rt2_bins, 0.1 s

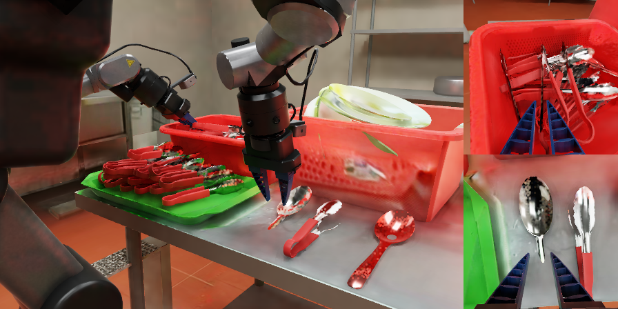R 356 -221 57, 26 3 -96, 12 -99 0, 35. L 509 222 114, 74 -22 -63, -14 -98 17, 16. Camera -234 -723 352, 66 71 -26, 73 -68 0

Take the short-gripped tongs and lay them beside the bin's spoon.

0 127 129 132 128 129 126 163 128 128 128 128 128 128 216
